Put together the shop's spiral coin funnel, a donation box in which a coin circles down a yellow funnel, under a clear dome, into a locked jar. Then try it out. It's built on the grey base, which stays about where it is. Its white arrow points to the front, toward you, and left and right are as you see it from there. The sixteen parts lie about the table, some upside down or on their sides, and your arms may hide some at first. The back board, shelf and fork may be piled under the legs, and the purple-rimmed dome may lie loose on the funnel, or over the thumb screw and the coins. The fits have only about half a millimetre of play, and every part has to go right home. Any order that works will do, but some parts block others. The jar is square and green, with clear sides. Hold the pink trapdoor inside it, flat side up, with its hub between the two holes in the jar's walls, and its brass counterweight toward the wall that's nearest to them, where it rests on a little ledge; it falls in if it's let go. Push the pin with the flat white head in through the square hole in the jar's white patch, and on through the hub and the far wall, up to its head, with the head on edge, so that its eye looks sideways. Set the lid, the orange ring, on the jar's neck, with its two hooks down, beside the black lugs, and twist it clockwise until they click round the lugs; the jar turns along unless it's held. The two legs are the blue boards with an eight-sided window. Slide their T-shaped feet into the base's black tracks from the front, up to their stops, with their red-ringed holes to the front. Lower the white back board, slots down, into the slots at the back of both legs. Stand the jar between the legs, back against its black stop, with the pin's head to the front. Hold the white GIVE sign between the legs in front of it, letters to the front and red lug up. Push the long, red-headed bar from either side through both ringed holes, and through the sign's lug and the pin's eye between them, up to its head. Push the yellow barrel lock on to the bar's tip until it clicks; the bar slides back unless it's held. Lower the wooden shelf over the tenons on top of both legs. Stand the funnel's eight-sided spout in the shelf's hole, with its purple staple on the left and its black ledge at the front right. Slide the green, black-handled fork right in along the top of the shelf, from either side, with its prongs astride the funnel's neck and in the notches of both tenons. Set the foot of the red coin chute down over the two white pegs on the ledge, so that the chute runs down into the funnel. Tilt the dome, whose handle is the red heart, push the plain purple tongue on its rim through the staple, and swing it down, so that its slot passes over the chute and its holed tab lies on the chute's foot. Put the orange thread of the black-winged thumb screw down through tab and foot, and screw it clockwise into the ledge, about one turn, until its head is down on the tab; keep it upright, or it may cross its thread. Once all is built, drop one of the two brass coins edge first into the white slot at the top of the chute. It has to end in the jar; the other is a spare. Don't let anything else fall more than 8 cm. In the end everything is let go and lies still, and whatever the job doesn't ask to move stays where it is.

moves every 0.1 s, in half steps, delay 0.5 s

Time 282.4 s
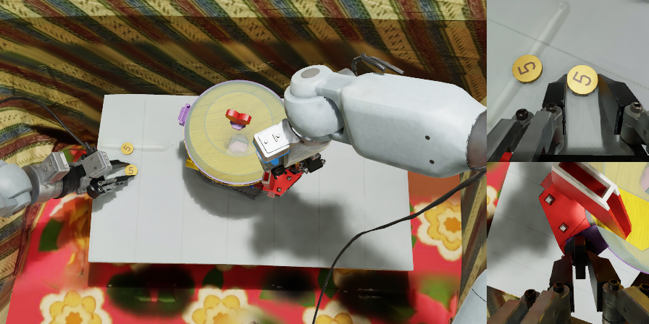C575 R525779324498600497453501588024e582644288 L438828336563571532545501411027e378689280

R502498504500396500500e504508504
R500498502500396500500e516520502
R496500500500398502500
R494498501498396502500
R498500496498396500500
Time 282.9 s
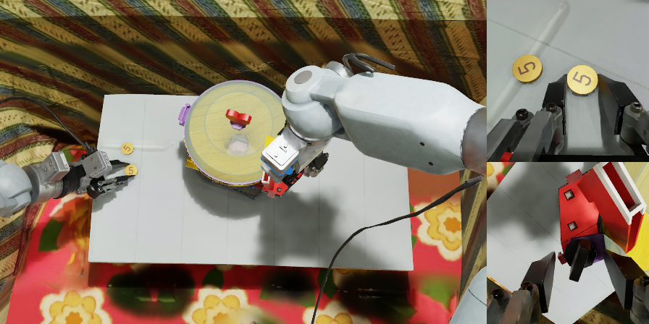C575 R525779324499600496421502561045e580643288 L438828336563571532545501411027e378689280

R498500498498420500500e512514501
R495500492496442502500
R498498496498448500500
R508496499500448496500e437444494
R508498499500448498500e461466496
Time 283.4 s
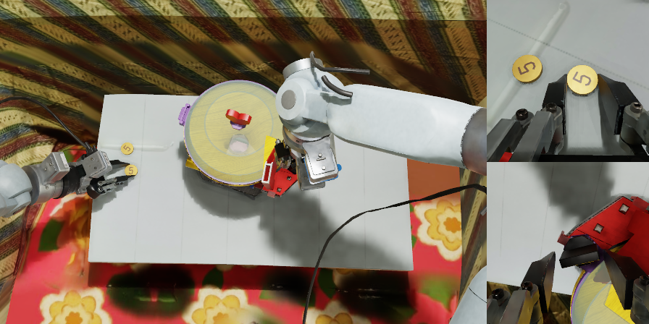C575 R524779326503600498405503468045e581644289 L438828336563571532545501411027e378689280

R506498499500448498500
R502500500500448498500
R498500498498448500500
R496500496498426500500e459470494
R500500498498404500500e455466492
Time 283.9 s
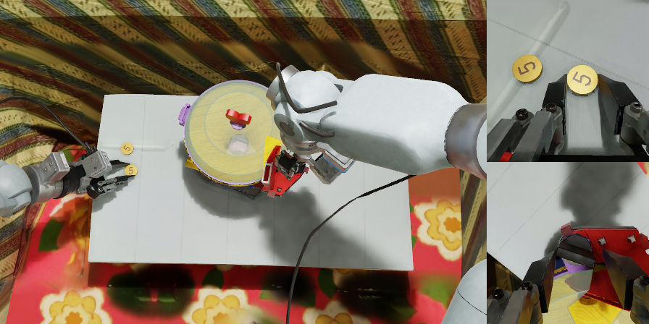C575 R523779326503600499438501422045e574638289 L438828336563571532545501411027e378689280

R508498497500396498500
R510500499500398498500
R506498495498442496460e506502499
R504498500498486498460e518510502
R496500502500500502466
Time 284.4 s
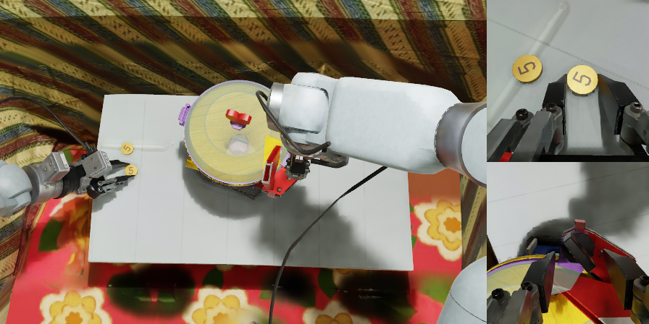C575 R521779325503600502494502400045e570635288 L438828336563571532545501411027e378689280

R498498504502500500486
R502498500500500498492
R502498500500500498492
R502498500500500500492
hold
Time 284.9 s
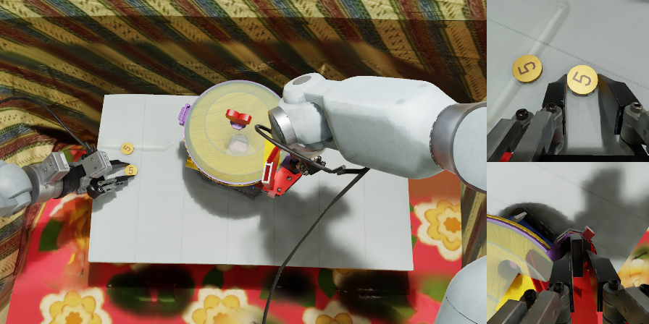C575 R522779324503600503547501412011e568633287 L438828336563571532545501411027e378689280

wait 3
R500500500499526494492
R498500498499554490492
R494500501499562490492e513530515
R496500500499562494492e517530514
R496500500500564498492
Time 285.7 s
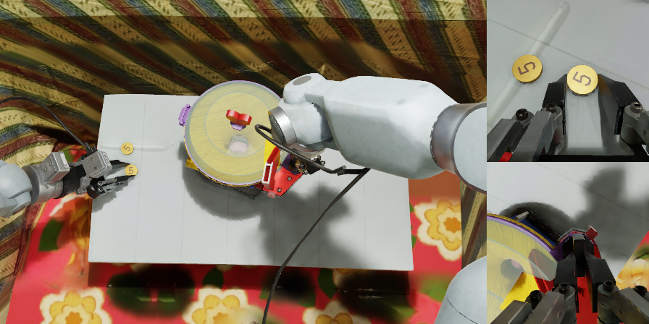C575 R522779324502600503547502412009e568633287 L438828336563571532545501411027e378689280

R498500502500562498492
R498500502500562500492e478490500
R500500502500562500492e455472496
R505500506502560498492
R507500505502562498492
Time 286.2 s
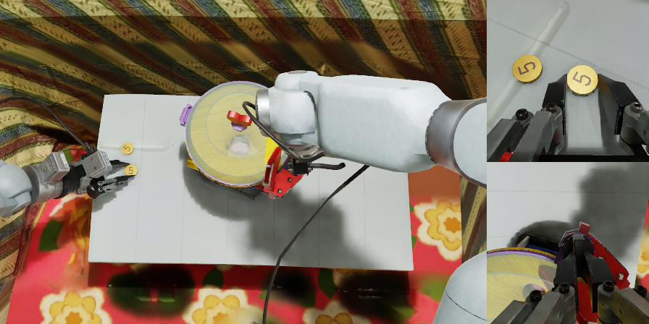C575 R522779324509600499500499400009e569637289 L438828336563571532545501411027e378689280

R504500504500562498492e476488498
R504500504500562498492e474486497
R507500505502562496492
R506500503502562498492
R504500504502550498492e516506500
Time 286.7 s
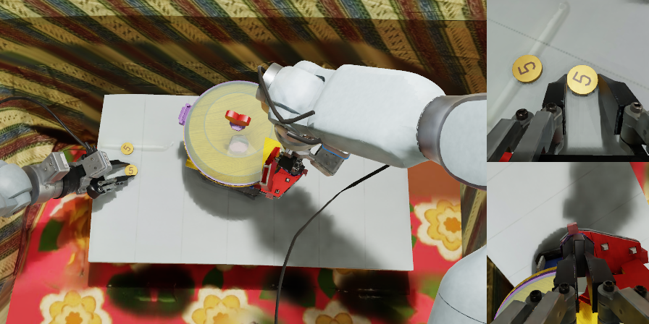C575 R522780325507600494445499417009e565635289 L438828336563571532545501411027e378689280

R504500504500542498492e537518504
R498502500498540500492
R498500502500538500492
R502500502502536500492e538520502
R502500502502536498492e555528503
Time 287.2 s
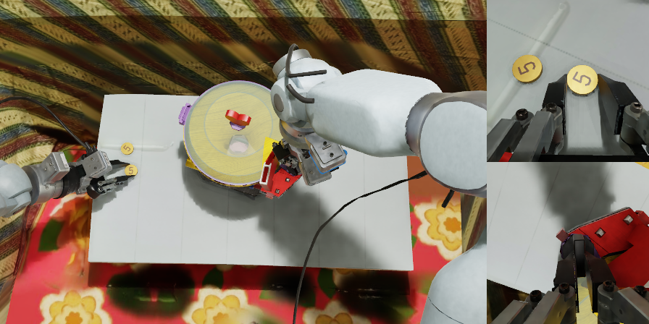C575 R523780325503600492408500460009e561633289 L438828336563571532545501411027e378689280

R498500498498538502492
R496500498498536502492
R500500502500538500492e532520499
R502500502500538498492e540524500
R498500498500538500492
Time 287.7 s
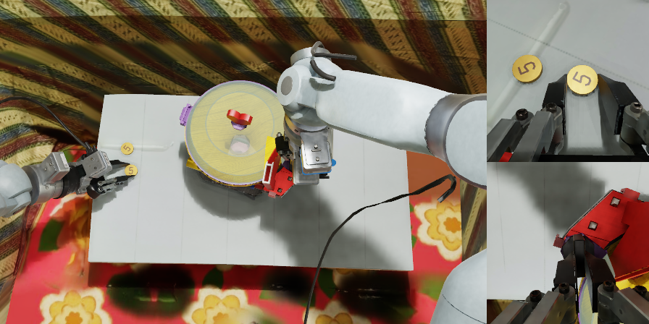C575 R525780326501600491400500496009e568636289 L438828336563571532545501411027e378689280

R496500498500536500492
R498500498500534500492
R500500500500532500492e530518497
R500498500500528500492e532522497
R498498498500526502492
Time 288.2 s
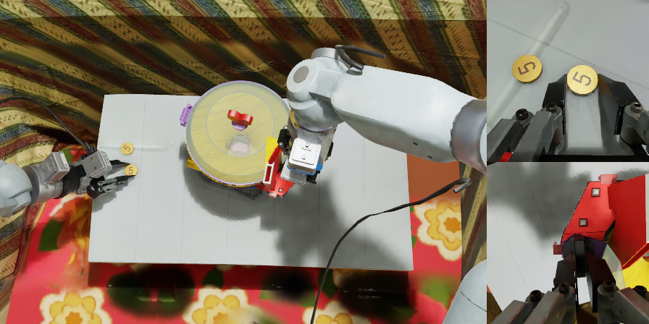C575 R525780325497600491405500531009e577641289 L438828336563571532545501411027e378689280

R498498498500526500492
R500500500500500500492
R500500500500500500492
R498500498500506500492
hold
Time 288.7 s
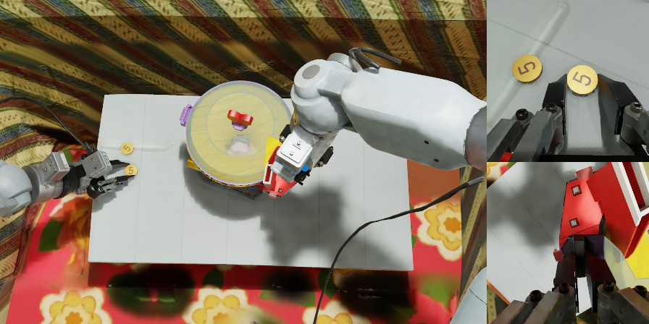C575 R525780325495600493418500557009e581643288 L438828336563571532545501411027e378689280

hold
hold
hold
R500498500500500500516
R500498500500500500516
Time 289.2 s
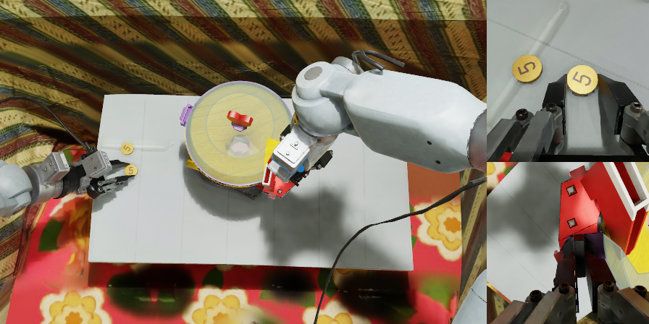C575 R525780324494600493422500563009e582644288 L438828336563571532545501411027e378689280

R500500500500500500514
hold
hold
hold
hold
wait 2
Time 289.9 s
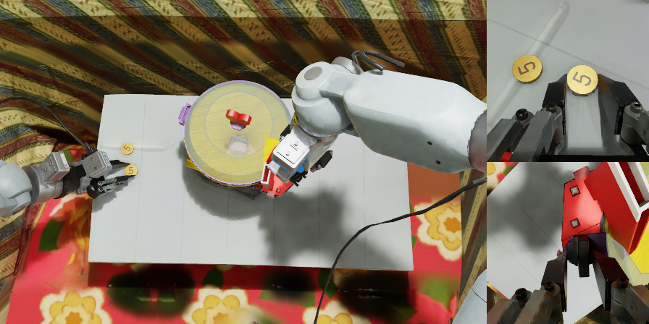C575 R525780324494600493422500563023e583643288 L438828336563571532545501411027e379689280

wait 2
R502476498 L510478499496508502500
R504450496 L522454496490514503500
R517438472502500498500 L546452502484524506500
R531444449504498496500 L560466496479534508500
R545448423505498491500 L556468499493538511500
R550448417505498491500e558462430 L537466506507534511500
R531470443502496496500e542484456 L533462489517540514500
R506492475 L539454484528548515500
R498498496 L542438482542556518500e503430494
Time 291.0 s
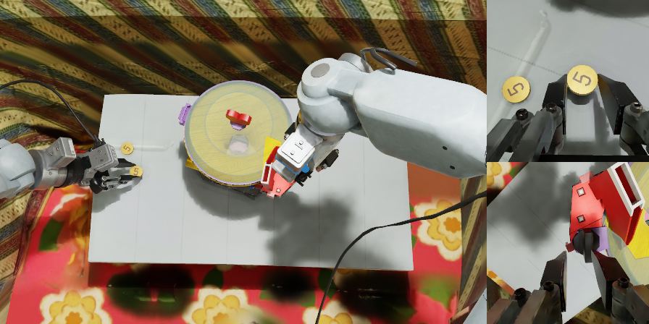C575 R528771321495600495422500563024e586638283 L444822334563576515532492406027e380683282

L540432478550562519500e498424484
L544424474554564517500
L537428472556564517500
L535434470552558515500
L531440471548550513500
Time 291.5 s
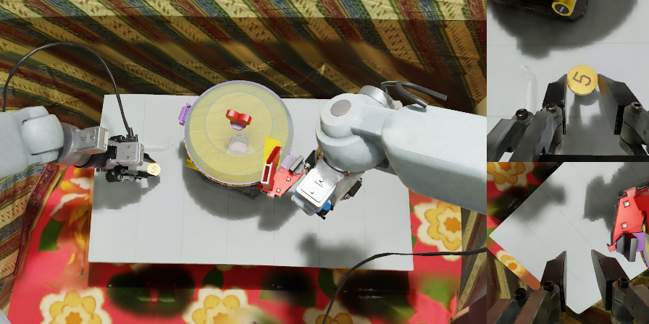C575 R535764309500600497422501562024e594631273 L454812333555584505494509401027e387671289

L528444475545548512500
L526446475543548512500
L524446478546550514500
L524444476546550516500
L524444476548550515500e515456487
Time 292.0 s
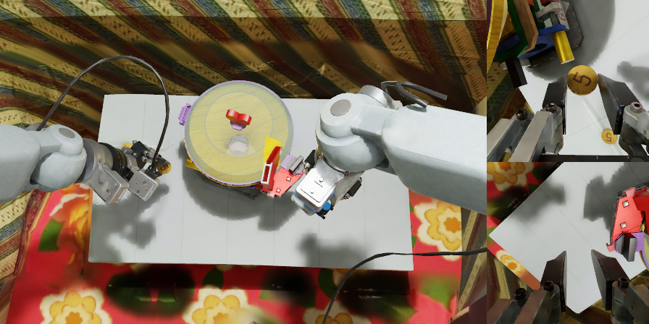C575 R535764309500600497422501562024e594631273 L463795328546586520441547434027e387653284

L526442475550552515500e517458488
L530444475552554513500
L532444479552558513500
L532452481548556513500
L533456487547554511500e510486497
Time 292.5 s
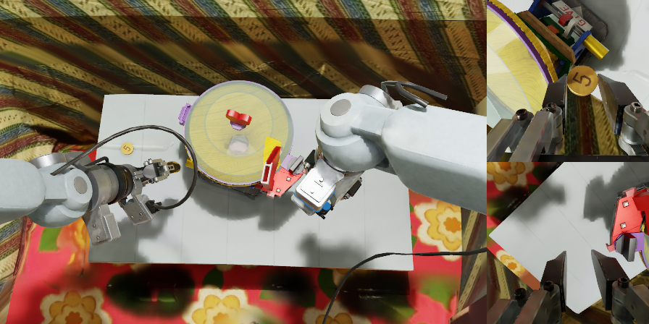C575 R535763309500600497421501562024e594631273 L469781322548580536416554491027e391641281

L537466488545552510500e491502495
L538468496541548506500
L542476498537548506500
L542484502535548507500e501512510
L549492503532548503500e483528510
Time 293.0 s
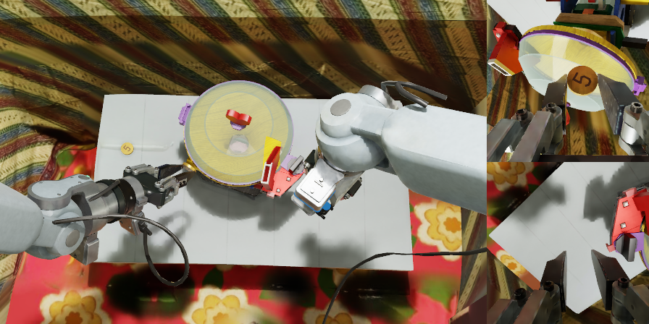C575 R535763309500600497421501562024e594631273 L477767316561567543424533556027e399632281

L553490513532546501500
L564494514532552501500
L574496513534560501500e509536531
L568502516532554501500e495546527
L560502520528544499500
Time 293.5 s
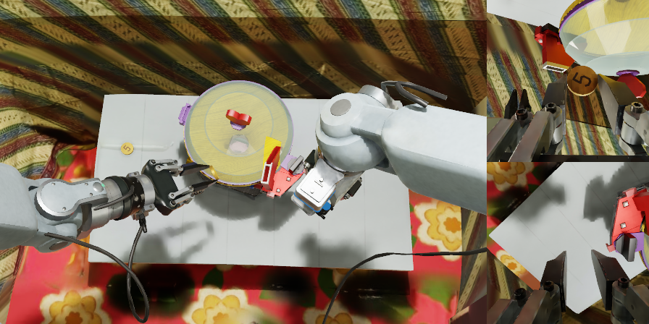C575 R535763309500600497421501562024e594631273 L488761313575557533459503591027e401633283

L541518510516526500500
L523530508508510501500e479552514
L506524501e466544501
L505504506
L502498504
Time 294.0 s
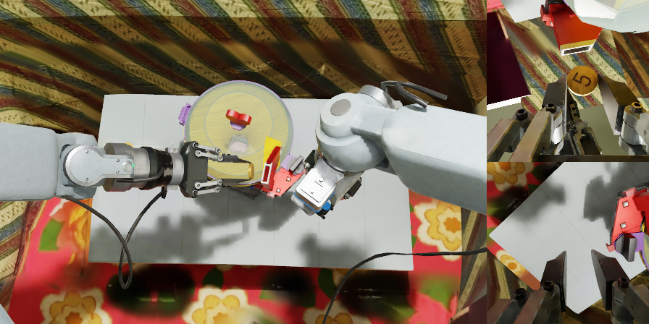C575 R535763309500600497421501562024e594631273 L503761314585552509505476597027e402641289

hold
hold
L500502502
L500504502500502498500
L502506502e463536492
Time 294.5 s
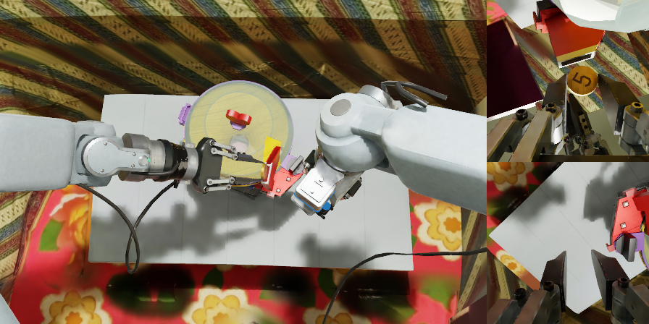C575 R535763309500600497421501562024e594631273 L507765316585552504513470595027e401648292

L502508502502502498500e452544487
L504504504
L504506502
L502508502e479526494
L502508502e473530491
L502502502
hold
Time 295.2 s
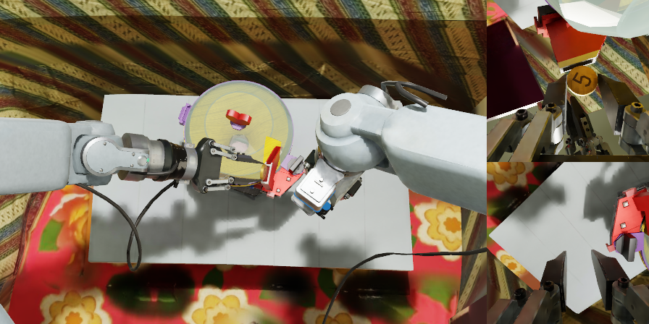C575 R535763309500600497421501562024e594631273 L507766316586551503514470594027e395654291

hold
hold
L500500502500500500514
L500502502500500500506
hold
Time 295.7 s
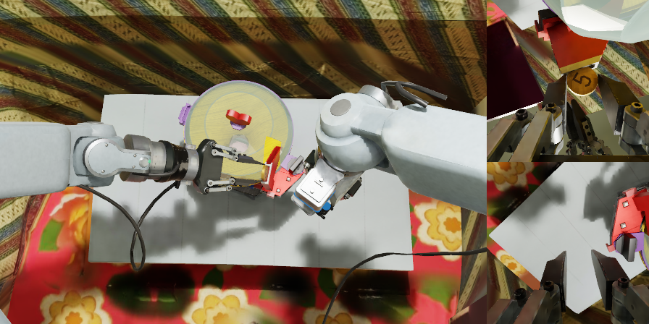C575 R535763309500600497421501562024e594631273 L507768316586550503514469594027e392658290

hold
hold
hold
hold
hold
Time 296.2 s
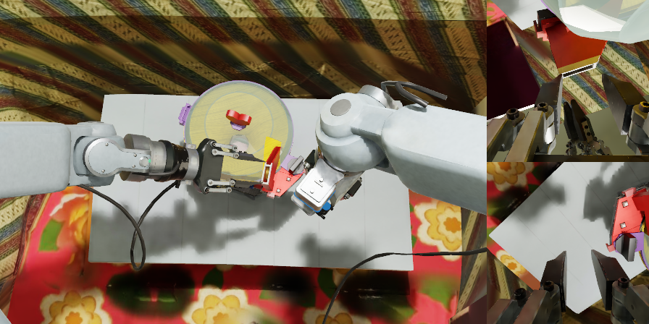C575 R535763309500600497421501562024e594631273 L507768316586550503514469594035e392658290

hold
hold
hold
hold
hold
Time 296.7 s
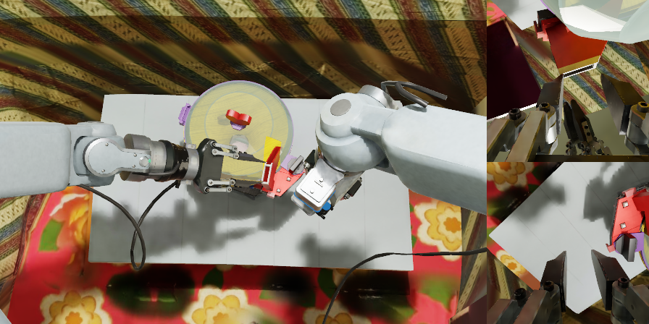C575 R535763309500600497421501562024e594631273 L507768316586550503514469594033e392658290

L482478498500500502500
L463456496498500504500
L439460492490500519500
L424480485483502534500e479436450
L396488482474502541500e485434449
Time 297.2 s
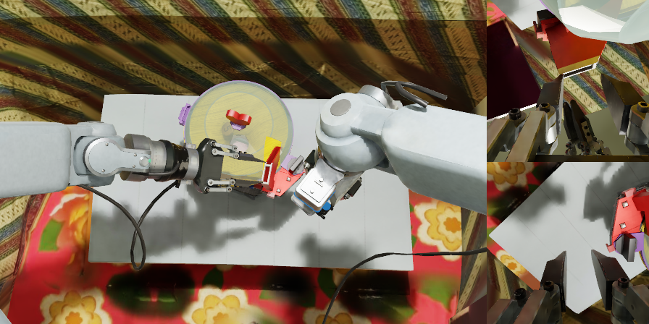C575 R535763309500600497421501562024e594631273 L507768316586550503514469594033e392657289

L375490480464500542500
L378494488457496538500
L391494492455492532500
L438496502476494518500
L479498510494498505500
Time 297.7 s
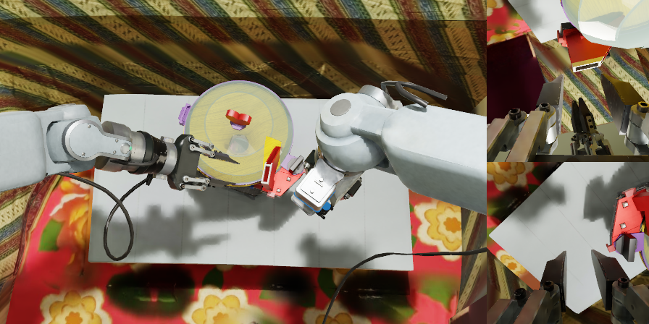C575 R535763309500600497421501562024e594631273 L493763313576565496520483596033e388647281

hold
hold
L504498500
L504498500
hold
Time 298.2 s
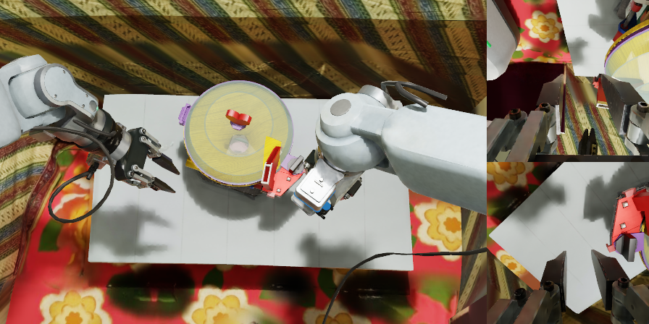C575 R535763309500600497421501562024e594631273 L469761309557578475517518597033e390638277

hold
hold
hold
hold
hold
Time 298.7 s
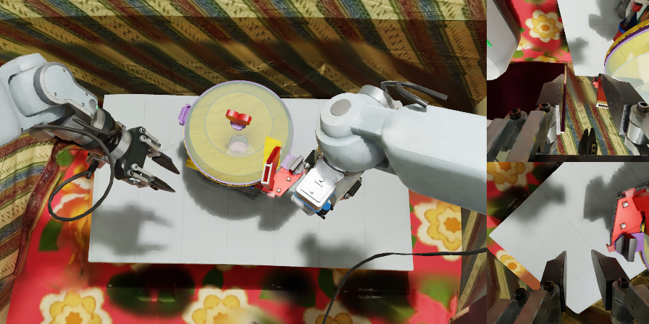C575 R535763309500600497421501562024e594631273 L469761309557578475517518597033e390638277

hold
hold
hold
hold
hold
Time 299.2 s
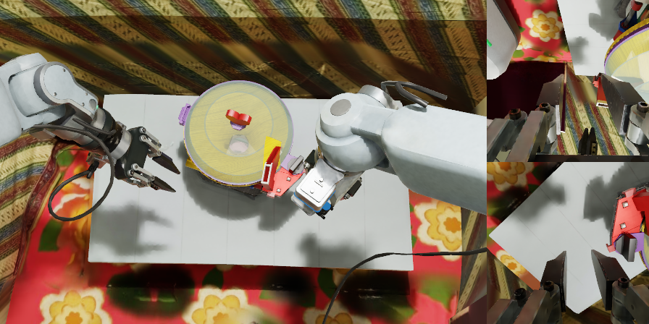C575 R535763309500600497421501562024e594631273 L469761309557578475518518597033e390638277

hold
hold
hold
hold
hold
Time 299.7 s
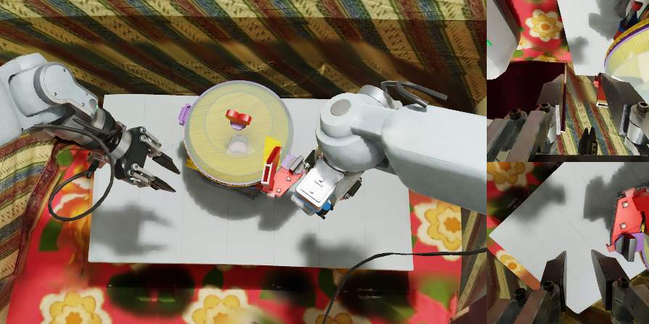C575 R535763309500600497421501562024e594631273 L469761309558578475518518597033e390638277

done
